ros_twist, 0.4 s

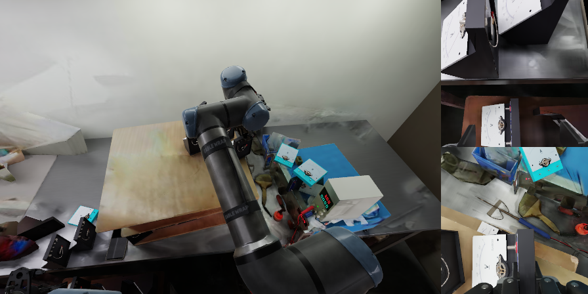R 717 -154 410, 14 -22 -97, -87 -49 -1, 16. L 342 614 75, 42 1 -91, 0 -100 -1, 88. Camera 144 5 1002, 67 -7 -74, -11 -99 0

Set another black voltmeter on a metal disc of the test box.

right_twist: {linear: {x: -0.056, y: 0.000, z: 0.068}, angular: {x: -0.02, y: 0.01, z: 0.00}}
right_gripper: {position: 0.000}
left_twist: {linear: {x: 0.000, y: 0.000, z: 0.000}, angular: {x: 0.00, y: 0.00, z: 0.00}}
left_gripper: {position: 0.088}
